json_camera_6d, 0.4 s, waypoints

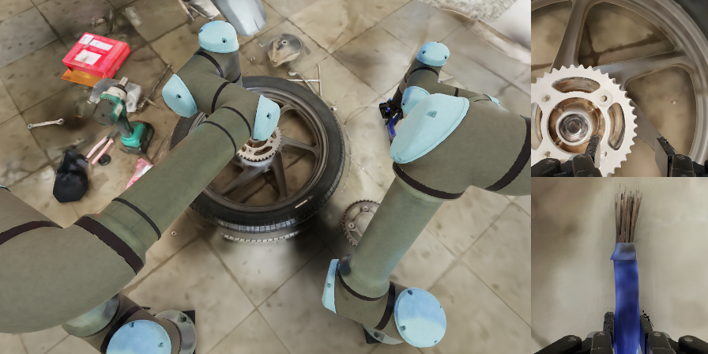R 456 -204 1057, 2 40 92, -100 -3 4, 24. L -90 -140 851, 1 44 90, -90 39 -18, 52. Camera 926, -2 -40 -92
{"right": {"position": [0.456, -0.204, 1.057], "rotation": [-0.043, 0.917, -0.396, -0.999, -0.031, 0.037], "gripper": 0.024}, "left": {"position": [-0.090, -0.140, 0.851], "rotation": [0.429, 0.807, -0.406, -0.903, 0.389, -0.183], "gripper": 0.052}}

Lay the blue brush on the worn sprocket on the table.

{"right": {"position": [0.455, -0.223, 1.012], "rotation": [-0.043, 0.918, -0.394, -0.999, -0.030, 0.038], "gripper": 0.000}, "left": {"position": [-0.090, -0.140, 0.851], "rotation": [0.430, 0.806, -0.406, -0.903, 0.389, -0.184], "gripper": 0.052}}
